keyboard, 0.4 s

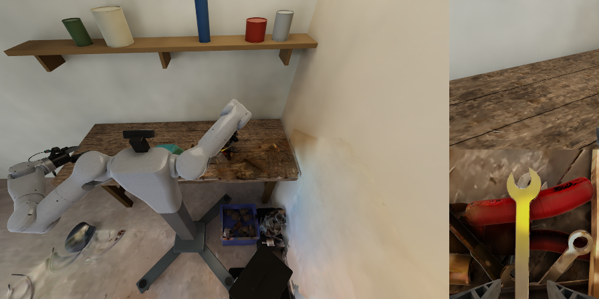R 12 870 802, -23 96 -14, -56 -1 83, 25. L -845 726 637, 46 26 85, 88 -3 -47, 83. Camera 942, -1 76 65, 100 2 0

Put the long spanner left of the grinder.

R> a2 f10 s1
